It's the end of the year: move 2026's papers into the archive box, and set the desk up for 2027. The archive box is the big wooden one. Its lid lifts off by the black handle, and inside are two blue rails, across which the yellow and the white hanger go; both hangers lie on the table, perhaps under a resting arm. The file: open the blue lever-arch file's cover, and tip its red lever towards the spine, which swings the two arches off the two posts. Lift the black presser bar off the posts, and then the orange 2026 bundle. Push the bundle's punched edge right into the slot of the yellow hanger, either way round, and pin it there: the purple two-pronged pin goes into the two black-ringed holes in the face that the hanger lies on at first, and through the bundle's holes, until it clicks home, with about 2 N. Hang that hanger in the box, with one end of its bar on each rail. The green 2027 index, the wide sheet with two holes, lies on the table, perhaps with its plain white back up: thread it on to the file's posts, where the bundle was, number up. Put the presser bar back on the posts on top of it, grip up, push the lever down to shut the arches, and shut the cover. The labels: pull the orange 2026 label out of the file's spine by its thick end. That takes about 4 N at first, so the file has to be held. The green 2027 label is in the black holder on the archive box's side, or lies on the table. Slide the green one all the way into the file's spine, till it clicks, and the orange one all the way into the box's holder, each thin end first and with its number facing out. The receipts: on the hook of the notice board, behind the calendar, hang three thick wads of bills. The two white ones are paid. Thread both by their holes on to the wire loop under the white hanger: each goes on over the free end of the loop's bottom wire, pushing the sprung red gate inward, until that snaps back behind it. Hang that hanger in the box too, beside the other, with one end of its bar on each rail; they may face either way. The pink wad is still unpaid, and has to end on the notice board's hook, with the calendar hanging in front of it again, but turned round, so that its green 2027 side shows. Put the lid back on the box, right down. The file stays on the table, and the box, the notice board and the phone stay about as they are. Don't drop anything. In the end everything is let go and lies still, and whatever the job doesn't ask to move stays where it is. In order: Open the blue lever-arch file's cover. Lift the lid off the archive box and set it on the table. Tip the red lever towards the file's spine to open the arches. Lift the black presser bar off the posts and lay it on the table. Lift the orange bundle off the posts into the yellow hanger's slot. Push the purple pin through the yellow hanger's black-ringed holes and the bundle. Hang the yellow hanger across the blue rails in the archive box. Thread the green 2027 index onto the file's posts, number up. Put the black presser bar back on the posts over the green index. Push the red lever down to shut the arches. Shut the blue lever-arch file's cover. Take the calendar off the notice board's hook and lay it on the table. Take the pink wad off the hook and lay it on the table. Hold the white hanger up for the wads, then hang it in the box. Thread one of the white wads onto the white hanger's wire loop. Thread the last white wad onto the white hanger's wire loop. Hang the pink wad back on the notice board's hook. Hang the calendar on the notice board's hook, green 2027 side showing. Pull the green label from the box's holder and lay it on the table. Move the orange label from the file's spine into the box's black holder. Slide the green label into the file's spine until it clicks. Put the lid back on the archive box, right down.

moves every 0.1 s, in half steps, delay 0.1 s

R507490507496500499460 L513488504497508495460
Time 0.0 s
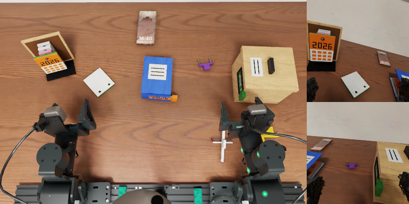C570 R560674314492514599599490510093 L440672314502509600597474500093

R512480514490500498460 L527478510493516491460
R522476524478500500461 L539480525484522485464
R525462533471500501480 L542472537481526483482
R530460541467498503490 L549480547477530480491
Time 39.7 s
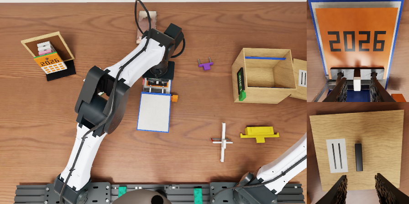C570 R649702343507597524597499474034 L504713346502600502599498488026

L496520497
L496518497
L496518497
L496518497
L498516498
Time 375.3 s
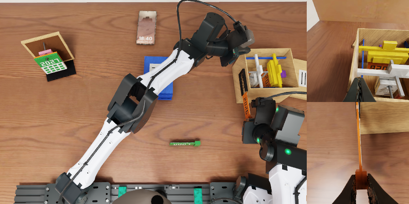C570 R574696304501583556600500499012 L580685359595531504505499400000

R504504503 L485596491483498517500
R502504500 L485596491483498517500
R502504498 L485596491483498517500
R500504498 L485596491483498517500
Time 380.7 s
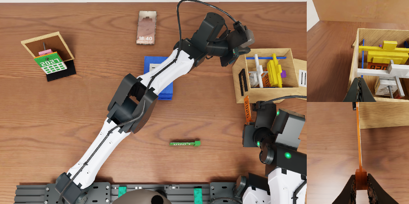C570 R574697301502584554600499498012 L580685359595531504505499400000

R499494504 L485596491483498517500
R502494502 L485596491483498517500
R502494502 L485596491483498517500
R502494502 L485596491483498517500
R502494502 L483596491483498517500
R502496502 L485596491483498517500
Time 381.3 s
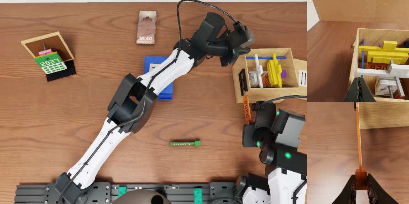C570 R574697301501584555600500499012 L580685359595531504505499400000

L485596491483498517500
L485596491483498517500
L485596491483498517500
R499500506 L485596491483498517500
R498500512 L485596491483498517500
R499500516 L485596491483498517500
R498504510 L485596491483498517500
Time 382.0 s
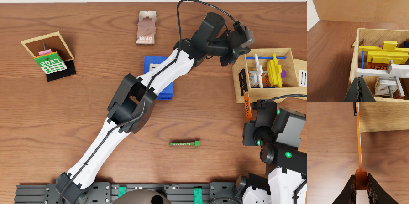C570 R574696303501583556600499499012 L580685359595531504505499400000

R499504504 L485596491483498517500
L485596491483498517500
L485596491483498517500
L485596491483498517500
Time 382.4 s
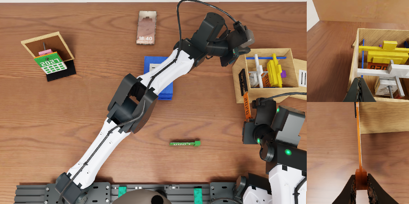C570 R574696303501583556600500499012 L580685359595531504505499400000

L485596491483498517500
L485596491483498517500
L485596491483498517500
L485596491483498517500
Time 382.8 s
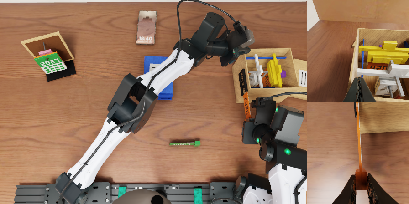C570 R574697303501583555600500498012 L580685359595531504505499400000

L485596491483498517500
R494514487495496503500 L485596491483498517500
R488524474493494507500 L485596491483498517500
R485532465491492507500 L485596491483498517500
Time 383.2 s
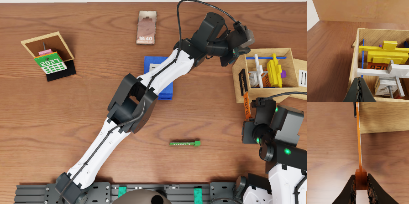C570 R574697303501584555600500498012 L580685359595531504505499400000

R485534469490492509500 L485596491483498517500
R493514491497496504500 L485596491483498517500
R500496510502500498500 L485596491483498517500
R502494511 L485596491483498517500
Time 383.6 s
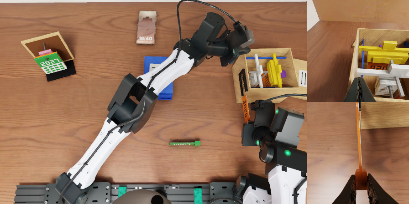C570 R574698302500584554600501499012 L580685359595531504505499400000

R505496509 L485596491483498517500
R504500503 L485596491483498517500
L485596491483498517500
L485596491483498517500
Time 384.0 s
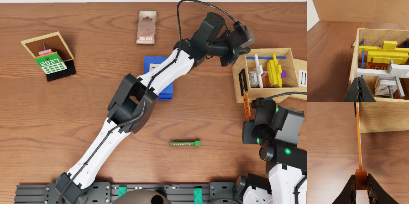C570 R574697303501584555600500499012 L580685359595531504505499400000

L485596491483498517500
L485596491483498517500
L485596491483498517500
L485596491483498517500
L485596491483498517500
R500500502 L485596491483498517500
R500500502 L485596491483498517500
R501500506 L485596491483498517500
R500498510 L485596491483498517500
R500498510 L485596491483498517500
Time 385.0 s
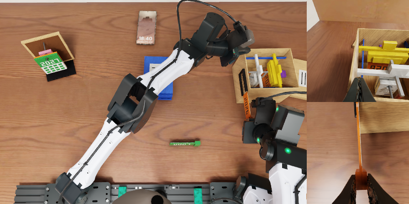C570 R574697304501584555600500499012 L580685359595531504505499400000

R498498510 L485596491483498517500
R499500508 L485596491483498517500
R497500506 L485596491483498517500
R497500504 L485596491483498517500
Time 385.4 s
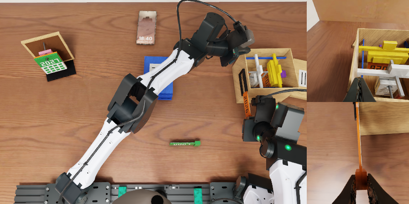C570 R574697305501584555600500499012 L580685359595531504505499400000

L486596489483498517500
L485596491483498517500
L485596491483498517500
L485596491483498517500
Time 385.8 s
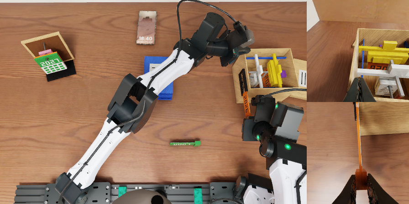C570 R574697305500584554600500499012 L580685359595531504505499400000

L485596491483498517500
L483596491483498517500
L485596491483498517500
R499500504 L485596491483498517500
R500498510 L485596491483498517500
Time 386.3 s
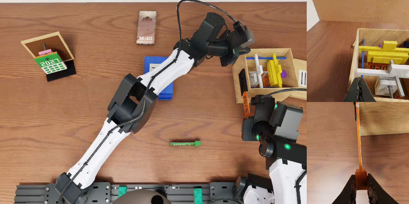C570 R574697305501584555600500499012 L580685359595531504505499400000

R500498512 L485596491483498517500
R502498512 L485596491483498517500
R500500512 L485596491483498517500
R500500514 L485596491483498517500
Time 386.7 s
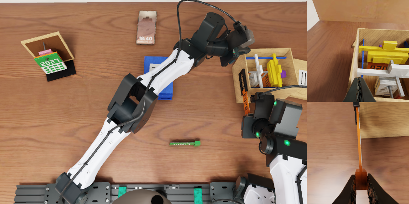C570 R574697307500584554600500499012 L580685359595531504505499400000

R500498514 L485596491483498517500
R502500512 L485596491483498517500
R502500514 L483596491483498517500
R500500512 L485596491483498517500
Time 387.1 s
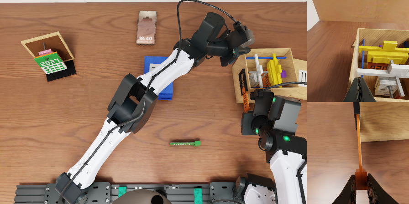C570 R574697310500584554600500499012 L580685359595531504505499400000

R500500512 L485596491483498517500
R500500512 L485596491483498517500
R500500512 L485596491483498517500
R500502512 L485596491483498517500
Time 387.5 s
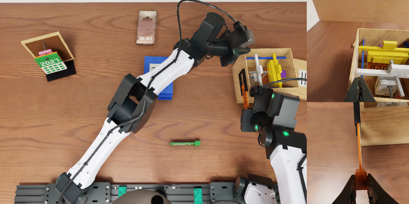C570 R574697312500584554600500499012 L580685359595531504505499400000

R500502514 L486596489483498517500
R500502510 L485596491483498517500
L485596491483498517500
L483596491483498517500
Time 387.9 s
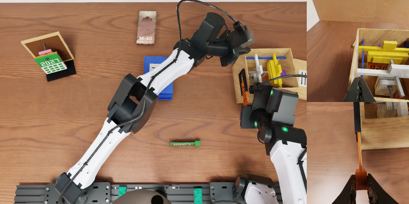C570 R574697314500584555600500499012 L580685359595531504505499400000

L485596491483498517500
L485596491483498517500
L485596491483498517500
L486596489483498517500
L483596491483498517500
L485596491483498517500
R501502508 L485596491483498517500
R501500520 L485596491483498517500
R500500526 L485596491483498517500
R500500524 L485596491483498517500
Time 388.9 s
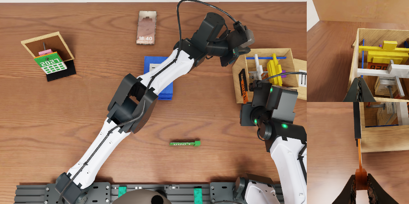C570 R574697317500584555600500499012 L580685359595531504505499400000

R499502516 L485596491483498517500
R500502514 L485596491483498517500
R500502514 L485596491483498517500
R501502516 L485596491483498517500
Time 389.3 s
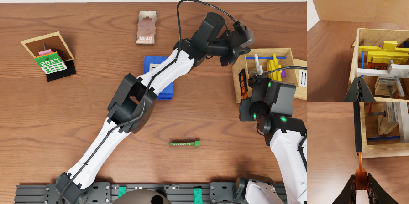C570 R574697320500584554600500499012 L580685359595531504505499400000

R500502512 L485596491483498517500
R501502508 L485596491483498517500
R501502508 L485596491483498517500
R499504508 L485596491483498517500
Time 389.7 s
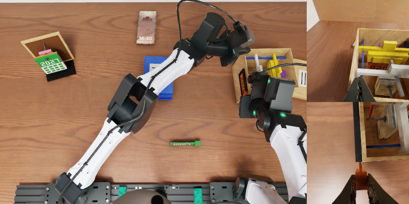C570 R574697322500584554600500499012 L580685359595531504505499400000

R499504508 L485596491483498517500
R499504504 L485596491483498517500
L485596491483498517500
L485596491483498517500
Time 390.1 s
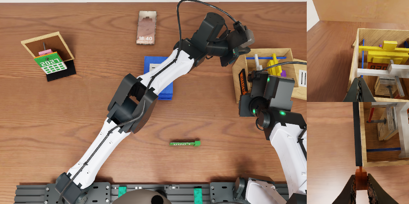C570 R574697323501584554600500499012 L580685359595531504505499400000

L485596491483498517500
L485596491483498517500
L485596491483498517500
L485596491483498517500
R500504502 L485596491483498517500
R500504502498500500517 L485596491483498517500
R500504502498500500517 L485596491483498517500
R500500502500500500509 L485596491483498517500
R502496502 L485596491483498517500
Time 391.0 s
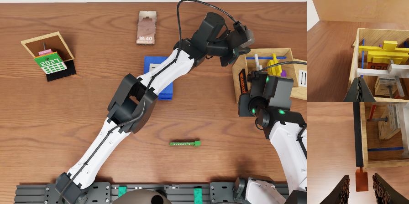C570 R574698323501585553600500499028 L580685359595531504505499400000

R500496502 L485596491483498517500
L485596491483498517500
L485596491483498517500
L485596491483498517500
L485596491483498517500
L485596491483498517500
L486596489483498517500
L485596491483498517500
L486596489483498517500
L485596491483498517500
R501490494 L487566492488500512500
R504482490 L491536492493502507500
R505476485 L495508493498504502500
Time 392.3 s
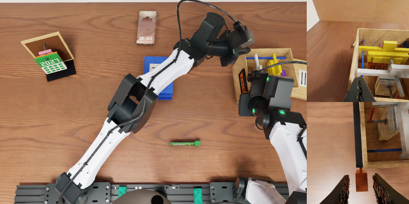C570 R574697323501584554600500499028 L580685359595531504505499400000

R506482487500498498500 L495500493498504500500
R506490489 L495472491501504496500
R504494490 L497442491503506492500
R502496488498498502500 L499414492508506489500
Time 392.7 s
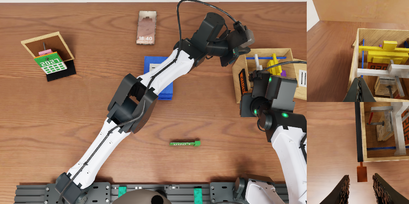C570 R574693322501583555600499499028 L580685359595531504505499400000

R502496490 L499406492508508489500
R500472476 L486414500508504491500
R498452461 L470432507505502495500
R487474457499480504510 L448434506507502495500
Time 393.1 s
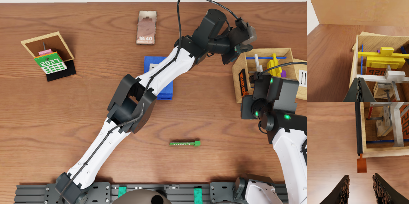C570 R574691318501585553600500499028 L580681359595530503503499400000

R475512457497462504510 L429424498511504494500
R468536458493454505505 L408430507513502496500
R464542460491454505500 L394442515512500500500
R465534464493456505500 L392458517512500504500
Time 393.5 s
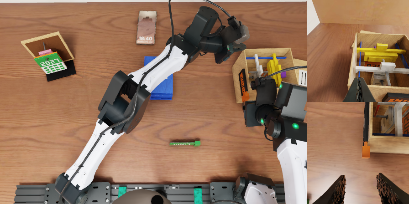C570 R572688314494584554599500512038 L572677358595531503503499400000

R470530471495464505500 L419470509510502504500
R473530469495466505500 L422476505512504504500
R471532465493464507500 L416482502511504506500
R470534463493462507500 L402482506511504508500
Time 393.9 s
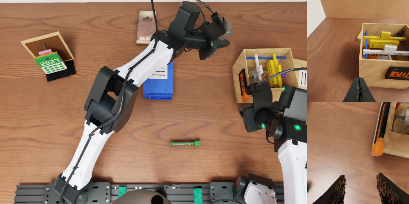C570 R569689312485584552596500528038 L559678361593536505505501400000

R475530469493468507500 L419470509513502504500
R476522476497468506500 L420468507516502503500
R477514478499466506500 L417476500513504504500
R477504482501462504500 L405484498511504508500
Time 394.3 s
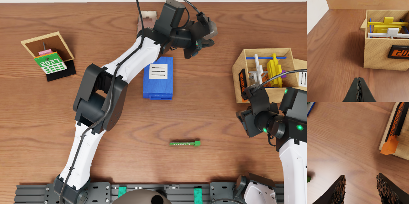C570 R567690309478584549591500541038 L548681363591541507506502400000

R480502487501468504500 L423478501512504504500
R482498489503468505500 L421476499513504504500
R480500485503466505500 L416476492513506506500
R477504482501462504500 L404480490513506506500
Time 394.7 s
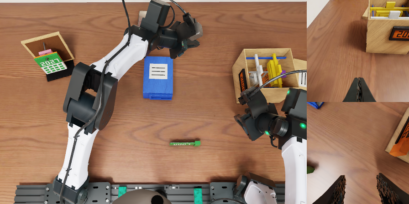C570 R565690307471584546584500554038 L536684364588547507506503400000

R480502487503470505500 L424474496514506502500
R482502487503468505500 L422476491512506502500
R481502483503468507500 L420480483510506504500
R479504480503464507500 L406480478511506506500
